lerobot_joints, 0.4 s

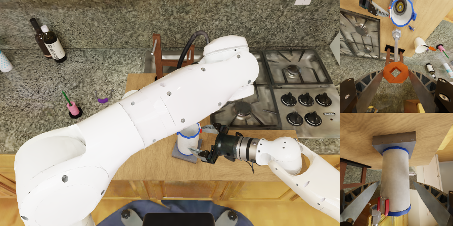R joints 116 6 -124 -124 -111 -17 -29, 402 -60 133, 39 82 -41, -90 43 0, 84. L joints -69 -94 33 -74 -32 -17 -77, 477 -37 359, 63 18 -76, -26 96 1, 51. Camera -3 -2 877, 57 4 -82, 3 -100 -3
{"right_j1.pos": 115.5, "right_j2.pos": 6.3, "right_j3.pos": -123.8, "right_j4.pos": -124.3, "right_j5.pos": -111.0, "right_j6.pos": -16.6, "right_j7.pos": -29.3, "right_grip.pos": 99, "left_j1.pos": -68.7, "left_j2.pos": -93.5, "left_j3.pos": 33.0, "left_j4.pos": -74.3, "left_j5.pos": -32.1, "left_j6.pos": -16.7, "left_j7.pos": -77.2, "left_grip.pos": 60}

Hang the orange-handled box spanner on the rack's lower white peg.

{"right_j1.pos": 114.1, "right_j2.pos": -2.5, "right_j3.pos": -123.6, "right_j4.pos": -125.0, "right_j5.pos": -106.8, "right_j6.pos": -11.2, "right_j7.pos": -31.6, "right_grip.pos": 100, "left_j1.pos": -64.5, "left_j2.pos": -93.7, "left_j3.pos": 38.1, "left_j4.pos": -72.2, "left_j5.pos": -27.0, "left_j6.pos": -23.0, "left_j7.pos": -67.6, "left_grip.pos": 12}
